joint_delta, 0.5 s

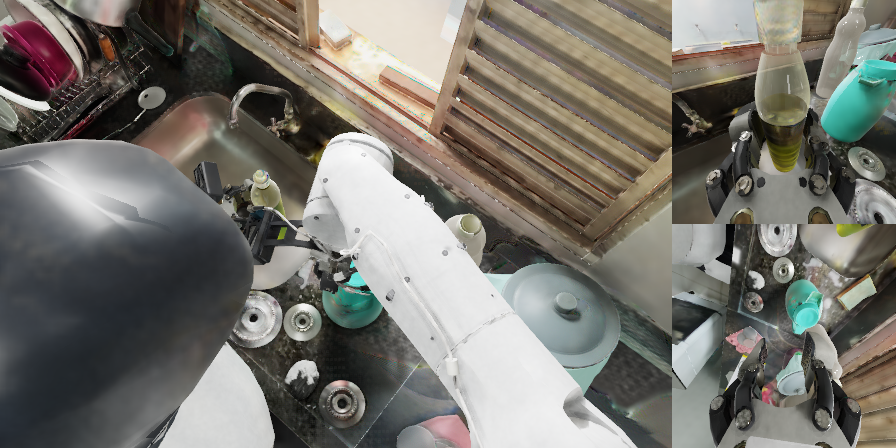R joints 51 -71 -23 -104 29 -43 72, 307 -26 458, -7 6 -100, 89 45 -3, 48. L joints 82 -21 -35 -117 39 17 34, 374 182 298, 84 -54 -1, -54 -84 1, 50. Camera 125 -183 1179, 31 26 -92, 64 -77 0

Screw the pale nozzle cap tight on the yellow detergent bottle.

R430341469749520481541501 L318326487682596184372458
